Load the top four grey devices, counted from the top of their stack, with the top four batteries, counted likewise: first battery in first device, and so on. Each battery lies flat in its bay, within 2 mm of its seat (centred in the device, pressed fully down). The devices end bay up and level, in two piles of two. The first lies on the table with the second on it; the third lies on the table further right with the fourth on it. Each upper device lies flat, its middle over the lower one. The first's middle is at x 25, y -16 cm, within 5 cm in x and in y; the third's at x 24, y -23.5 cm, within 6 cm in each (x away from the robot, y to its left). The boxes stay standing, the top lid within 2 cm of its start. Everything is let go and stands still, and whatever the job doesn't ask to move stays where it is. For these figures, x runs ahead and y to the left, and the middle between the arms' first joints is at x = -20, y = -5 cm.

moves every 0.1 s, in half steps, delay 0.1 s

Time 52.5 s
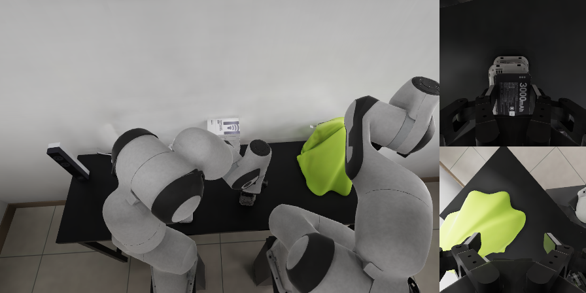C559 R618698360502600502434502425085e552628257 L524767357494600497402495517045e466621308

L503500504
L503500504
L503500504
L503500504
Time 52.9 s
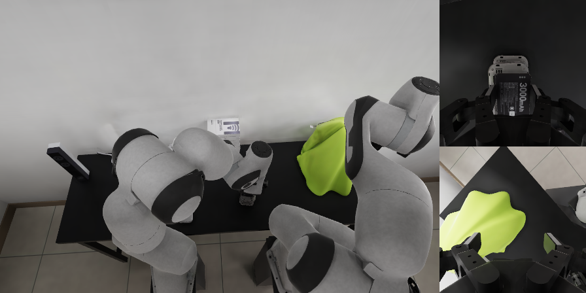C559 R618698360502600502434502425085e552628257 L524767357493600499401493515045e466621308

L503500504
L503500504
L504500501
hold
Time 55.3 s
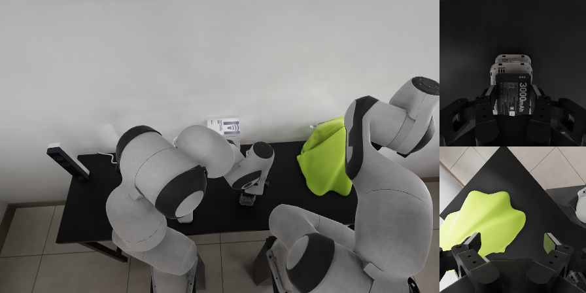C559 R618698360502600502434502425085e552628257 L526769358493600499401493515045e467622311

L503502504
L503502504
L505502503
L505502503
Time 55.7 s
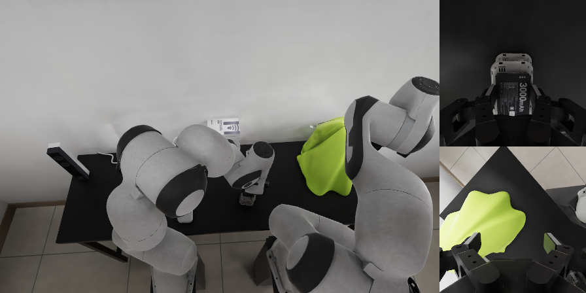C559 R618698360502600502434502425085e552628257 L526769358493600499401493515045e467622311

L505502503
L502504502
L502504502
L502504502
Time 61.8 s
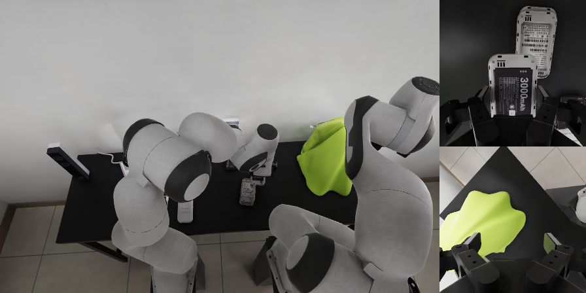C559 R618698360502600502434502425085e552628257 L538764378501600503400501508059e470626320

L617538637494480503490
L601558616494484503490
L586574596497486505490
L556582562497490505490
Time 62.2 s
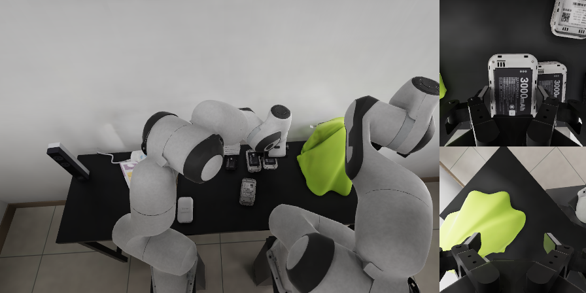C559 R618698360502600502434502425085e552628257 L552765395502600501400502499059e476635333

L534582537499492506490
L519570519499496506490
L512556512
L510544511
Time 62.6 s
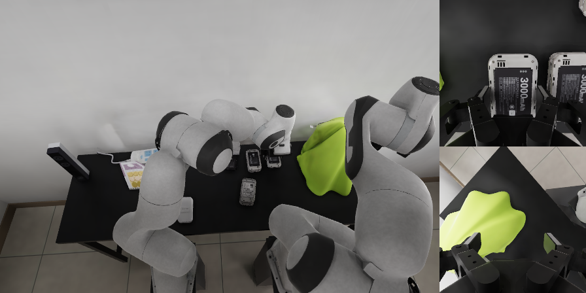C559 R618698360502600502434502425085e552628257 L557774400501600499400501495059e481643341

L508536513
L508534513
L508534513
L510536513
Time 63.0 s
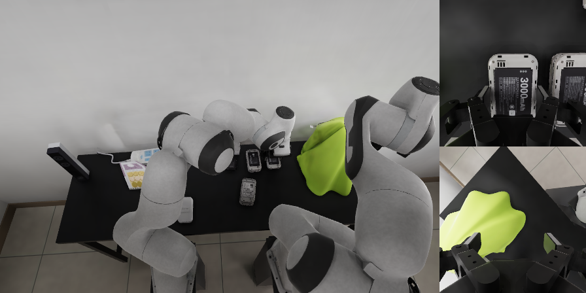C559 R618698360502600502434502425085e552628257 L557776400501600498400501495059e482644342

L510536513
L510534513
L510534511
L510532511
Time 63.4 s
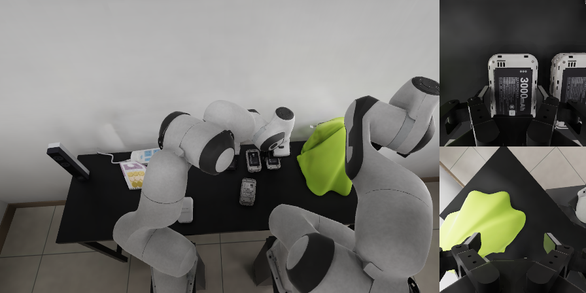C559 R618698360502600502434502425085e552628257 L557778400501600499400501495059e482645342

L510532511
L510530511
L510528513
L510526513
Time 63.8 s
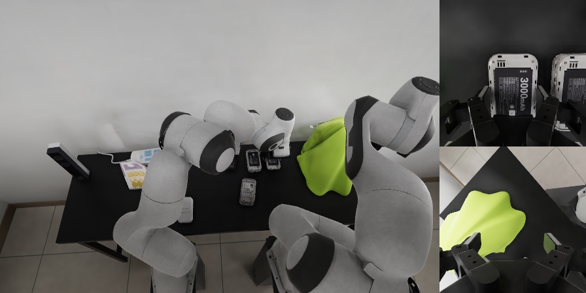C559 R618698360502600502434502425085e552628257 L557779400501600498400501495059e483646342

L510526513
L509524509
L507518507
L505510503
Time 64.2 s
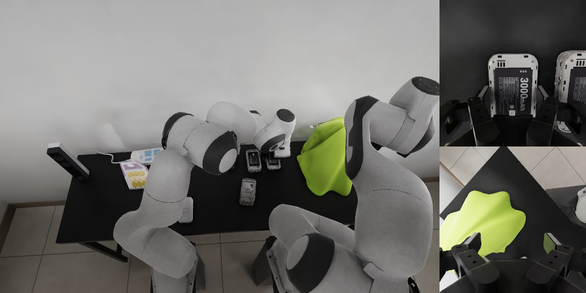C559 R618698360502600502434502425085e552628257 L558781401500600500400500495059e484647343

hold
hold
L496498499
L496498499
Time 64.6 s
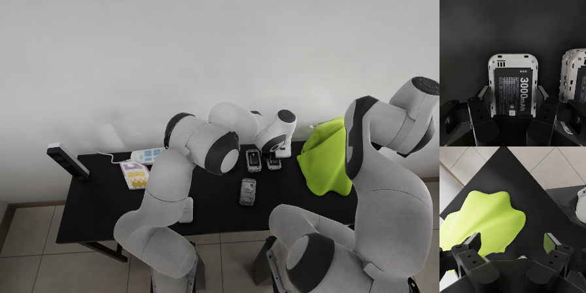C559 R618698360502600502434502425085e552628257 L558782402500600500400500495060e485649344

L496498499
L496498499
L496498499
L496498499
L496498499
L496498499
L496498499
L496498499
L496498499
L496498499
L496498499
L496498499
L495498497
L497498496
L499498496
L499498496
L501486496500500500520
L503474495500500500520
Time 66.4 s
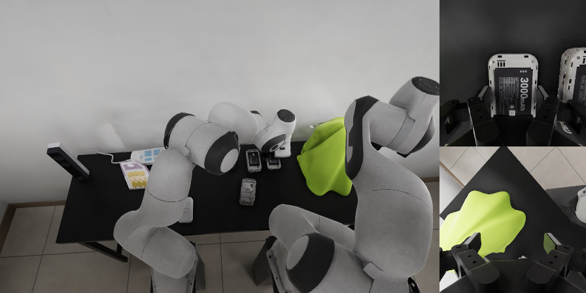C559 R618698360502600502434502425085e552628257 L558782402499600500400499495060e485648343

L507444495500500500520
L512418496500502500515
L474416474502504498500
L436426451502506498500
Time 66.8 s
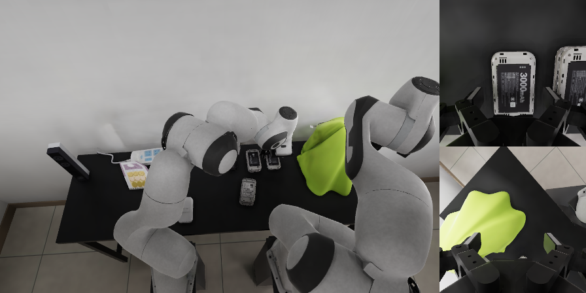C559 R618698360502600502434502425085e552628257 L558778402499600501400499495080e484646342

L385458427502510498500
L355482414502514498500
L335498429503516495500
L328504450503516495500
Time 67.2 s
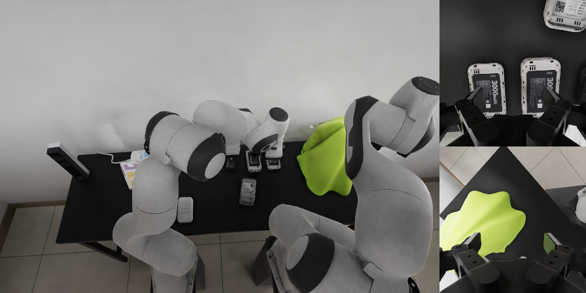C559 R618698360502600502434502425085e552628257 L543770395498600503400498499080e475635333

L327504481505516495500
L330504503505514495500
L369516515505512495500
L406530519505510495500
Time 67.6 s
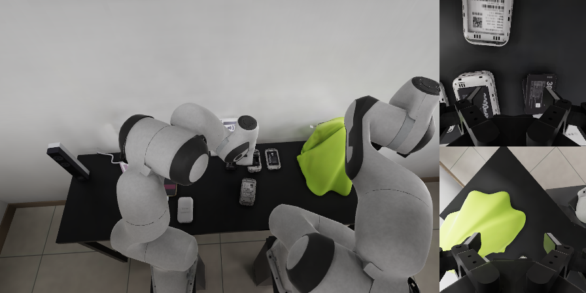C559 R618698360502600502434502425085e552628257 L519771391498600504400498505080e466628327

L454536517503508495500
L488538516503508495500
L508536515501506496500
L517534518501506496500
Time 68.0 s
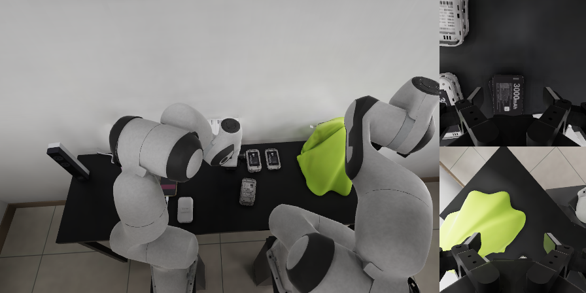C559 R618698360502600502434502425085e552628257 L505775392499600506400498507080e462627327

L517532518
L517528520
L517522520
L518516522
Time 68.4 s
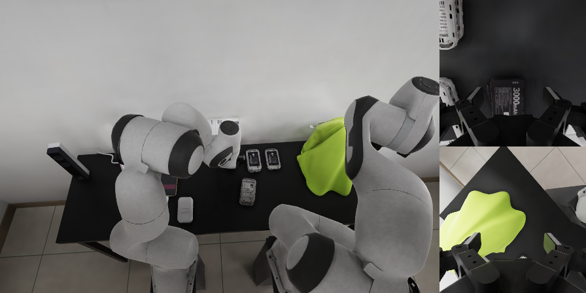C559 R618698360502600502434502425085e552628257 L505778392499600506400499509080e462628329

L520514521
L520512521
L520512521
L517512520
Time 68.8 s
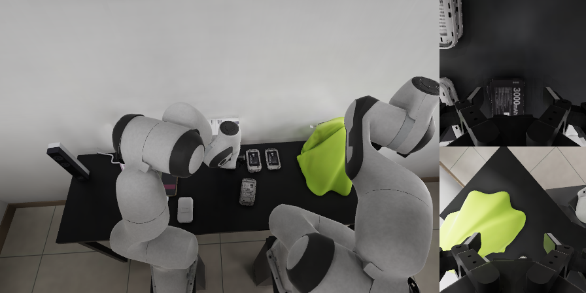C559 R618698360502600502434502425085e552628257 L505778392499600506400499509080e463629330

L512510512
L507508507
hold
hold
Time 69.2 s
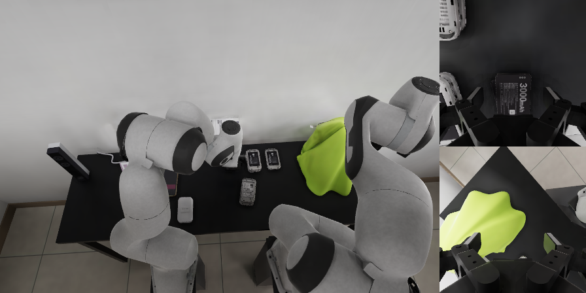C559 R618698360502600502434502425085e552628257 L507780394500600507400500510080e464631333

L498494498
L498494498
L498494498
L498494498
L498494498
L498494498
L498494498
L498494498
L498494498
L497496496
L497498494
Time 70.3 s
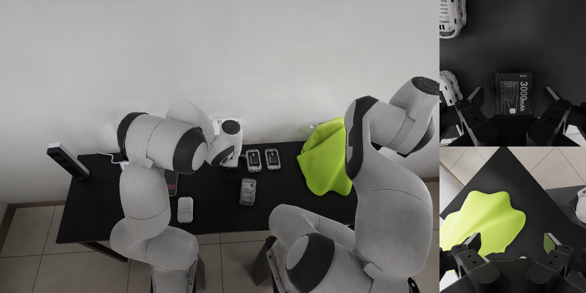C559 R618698360502600502434502425085e552628257 L507780395501600507400500510080e464631333

L495500495
L495500493
L497500494
L497500496
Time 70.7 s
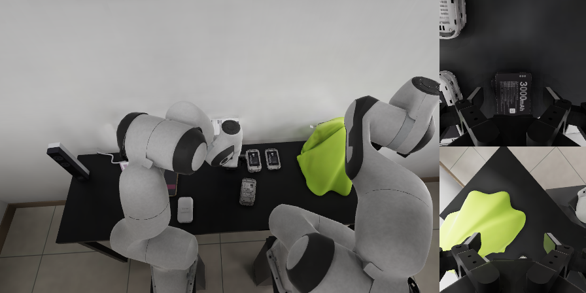C559 R618698360502600502434502425085e552628257 L507780395501600507400500510080e464631333

hold
hold
hold
L500500500500500500460
L500500500500500500460
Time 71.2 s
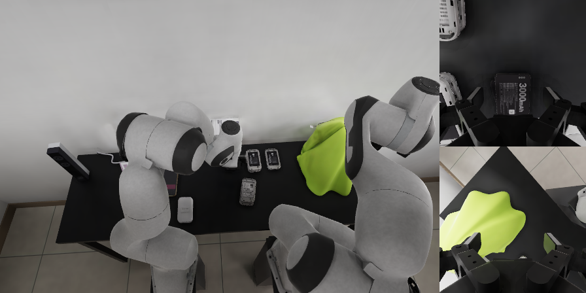C559 R618698360502600502434502425085e552628257 L507780394500600507400500510079e464630332

L500500500500500500460
L500500500500500500460
L500500500500500500460
L500502500500500500460
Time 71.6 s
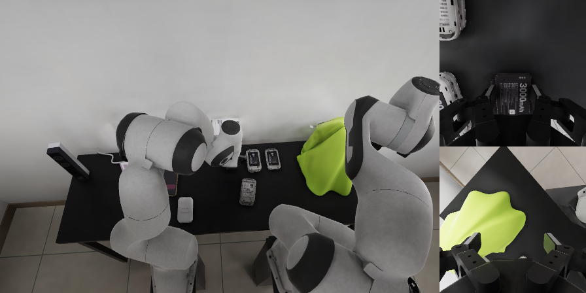C559 R618698360502600502434502425085e552628257 L507780394500600507400500510046e464630332

L500502500500500500460
L500500502500500500460
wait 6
L500490500
L502478498
L506454485
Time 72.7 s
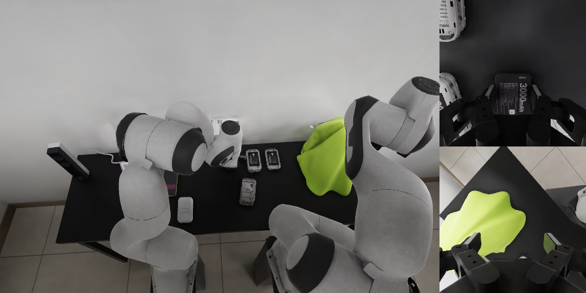C559 R618698360502600502434502425085e552628257 L507780394500600507400500510046e464630331

L510432472498500500490
L526428433494502503490
L539432399493504505490
L554454366491506506490
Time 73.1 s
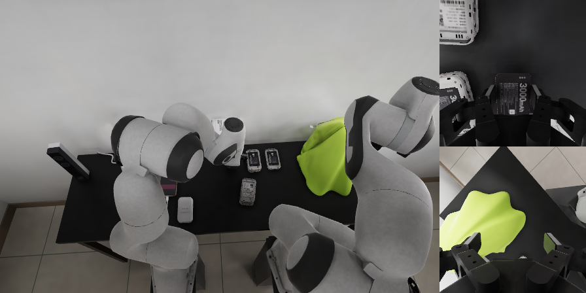C559 R618698360502600502434502425085e552628257 L509772391499600506400498509046e463627326

L563472346489506506490
L564488344489504506490
L565496350491504506490
L549506387492502503490
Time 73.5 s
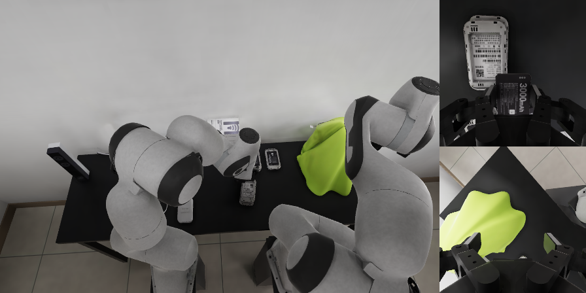C559 R618698360502600502434502425085e552628257 L517768373495600502401495513046e464622315

L536514417
L517516455
L506518477
L506514489
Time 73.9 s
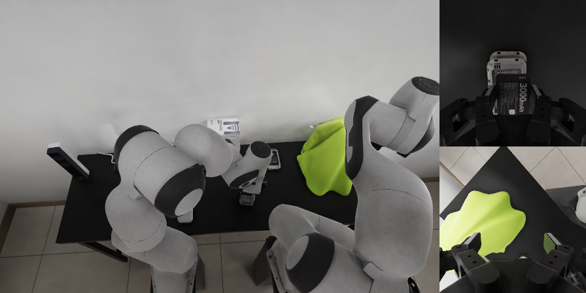C559 R618698360502600502434502425085e552628257 L524769359493600500401493516046e466622311

L507512493
L509512494
L509512494
L509512494
L509512494
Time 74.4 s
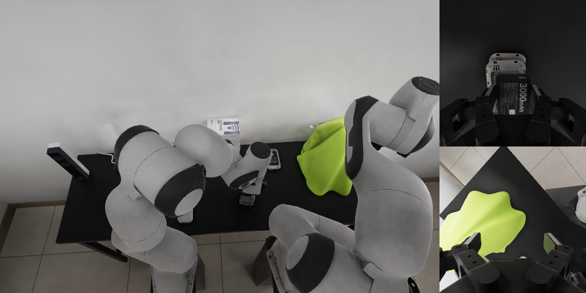C559 R618698360502600502434502425085e552628257 L523770358492600500401493515046e466622311

L509512494
L507510495
L506506497
L504502499
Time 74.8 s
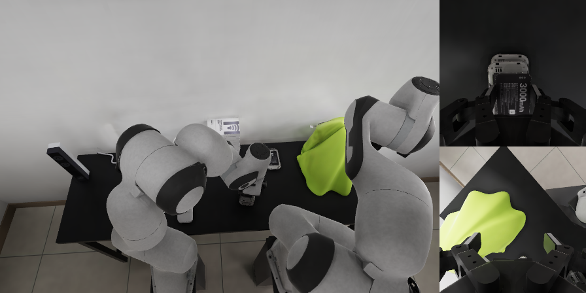C559 R618698360502600502434502425085e552628257 L524771358494600499401494515046e467622312

hold
L502496502
L502496502
L502496502
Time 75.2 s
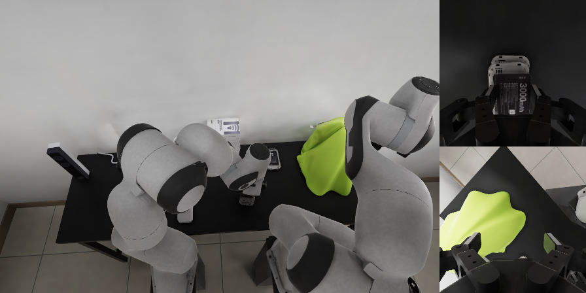C559 R618698360502600502434502425085e552628257 L524772358494600499401494515046e467622313

L502496502
L502496502
L502496502
hold
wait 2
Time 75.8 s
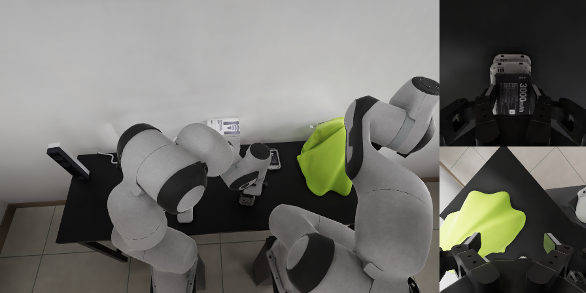C559 R618698360502600502434502425085e552628257 L525771358494600499401494514046e467622313

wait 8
L498500500
L500502498
L500504498
L500506498
L500506500
L500508500
L500510500
L500512500
L500512500
L500512502
L502512502
L503512504
L505514503
L505512503
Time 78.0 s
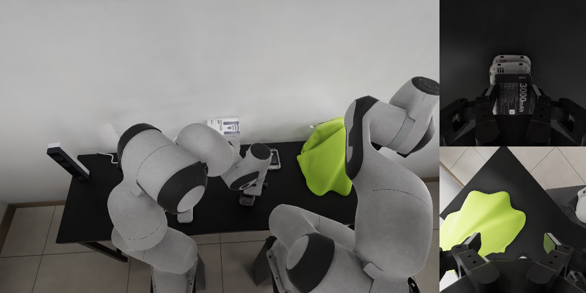C559 R618698360502600502434502425085e552628257 L525772358494600499401494515046e467622313

L509510505
L509510507
L511508506
L509508507
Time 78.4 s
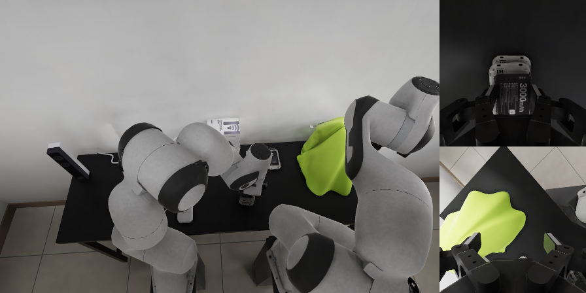C559 R618698360502600502434502425085e552628257 L525772357493600498401494515046e468623314

L509508507
L509508507
L509510507
L509510507
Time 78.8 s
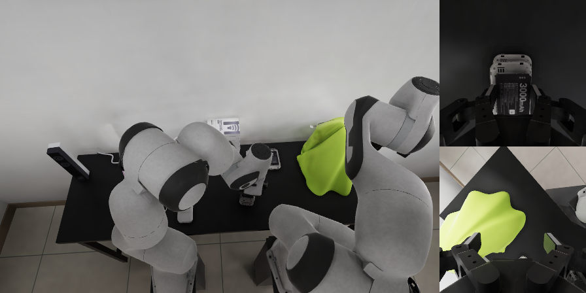C559 R618698360502600502434502425085e552628257 L525772358493600499401494515046e468623314

L507510505
L505508503
L505506503
L504502501
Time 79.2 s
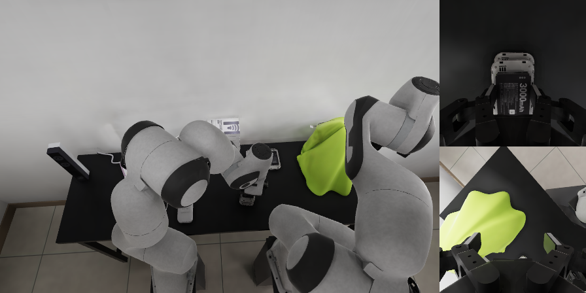C559 R618698360502600502434502425085e552628257 L526774358494600499401494514046e468624316

L504502501
hold
hold
hold
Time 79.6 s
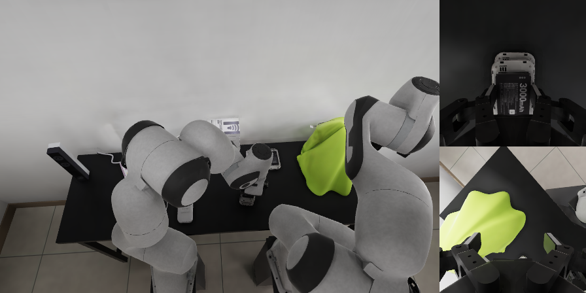C559 R618698360502600502434502425085e552628257 L526774359494600499401494514046e469624316

hold
hold
hold
L500500500500500502534
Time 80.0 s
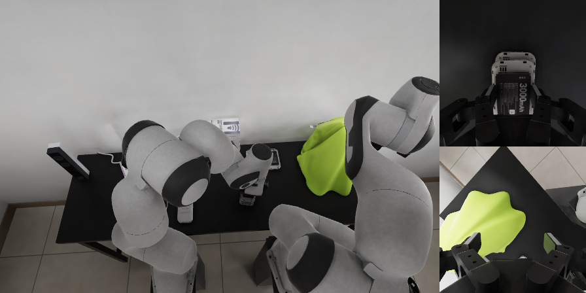C559 R618698360502600502434502425085e552628257 L526774359494600499401494514046e469624317

L500500500500500502534
L500498500500500502534
L498498500500500500528
L496500499500500500516
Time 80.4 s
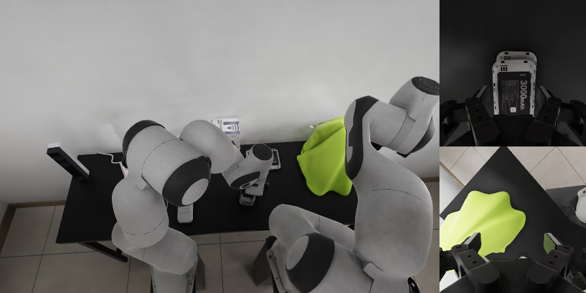C559 R618698360502600502434502425085e552628257 L527774359494600499401494514069e469624317

L496500499500500500505
L496500499
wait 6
L496504503
L497510507499500496500
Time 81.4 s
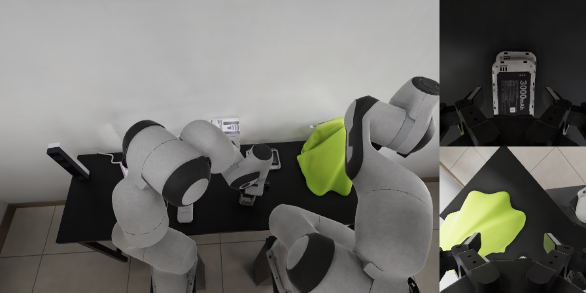C559 R618698360502600502434502425085e552628257 L526774359494600499401494514080e469624317

L500514510501500494500
L500520512501502492500
L500522512500502490500
L500524514500502490500
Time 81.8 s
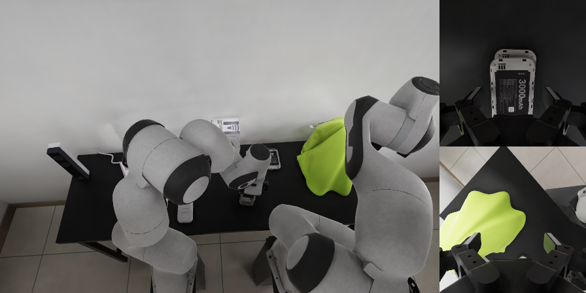C559 R618698360502600502434502425085e552628257 L526775360496600500401496513080e469624318

L502518512501502492500
L502512510499504494500
L501506506
L503502506
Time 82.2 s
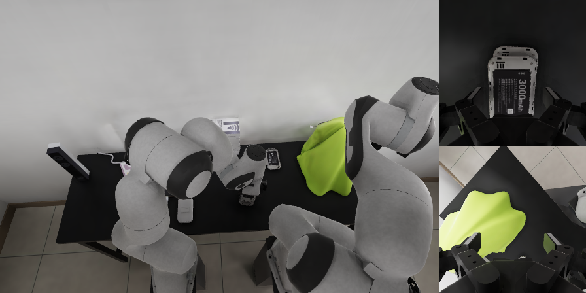C559 R618698360502600502434502425085e552628257 L526778361499600500401499513080e469626320

L503500506
L503500506
L503500504
hold
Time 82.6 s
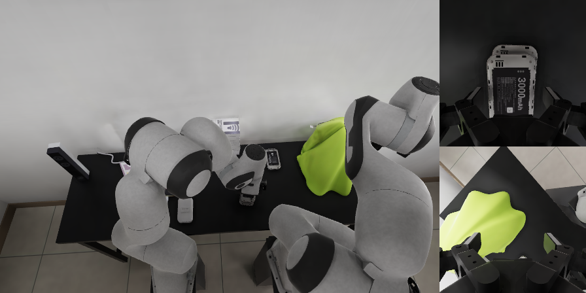C559 R618698360502600502434502425085e552628257 L526778361499600500401499514080e469626321

L504502497
L504502497
hold
hold
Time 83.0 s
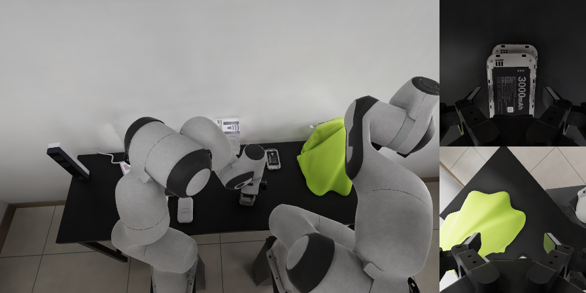C559 R618698360502600502434502425085e552628257 L526778361500600500401500515080e469626321

hold
hold
L500498502500498500460
L500498502500498500460
L500498500500500500460
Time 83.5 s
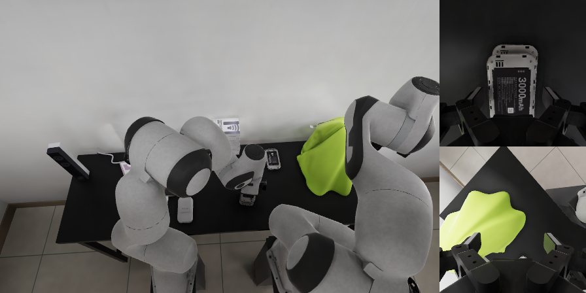C559 R618698360502600502434502425085e552628257 L526778361500600500401500515079e469626321

L502498500500500500460
L500500500500500500460
L500500500500500500460
L500500500500500500460
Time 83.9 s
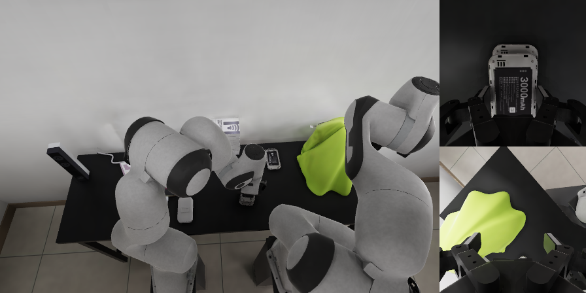C559 R618698360502600502434502425085e552628257 L526778361500600500401500515059e469626321

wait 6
L500486500
L500472500
L512448514500498502490
L519424531503494504490
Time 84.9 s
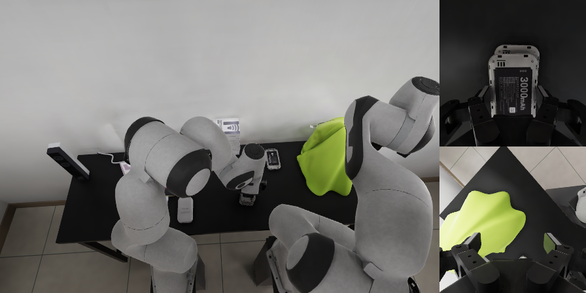C559 R618698360502600502434502425085e552628257 L527778361501600498401501514059e469626321

L543430570505490503490
L566446599505488503490
L584472618503484504490
L593494629501480504490
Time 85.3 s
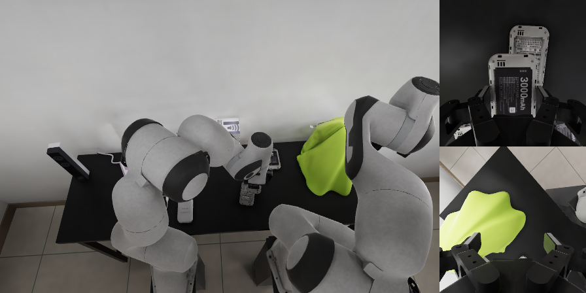C559 R618698360502600502434502425085e552628257 L534769370501600500401501511059e469625320

L600516634499478504490
L605526637499478504490
L596532622499480506490
L584530610501484506490
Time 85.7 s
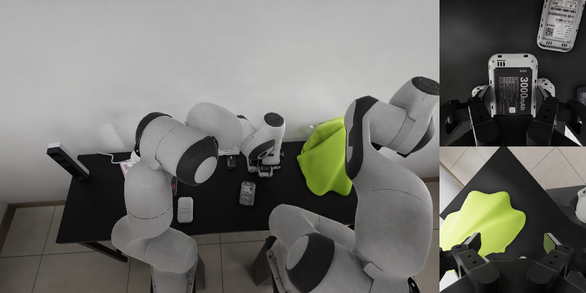C559 R618698360502600502434502425085e552628257 L547767388503600499400503501059e473632331

L561530581503488508490
L544528560505490507490
L525524541505492507490
L513520528505494507490
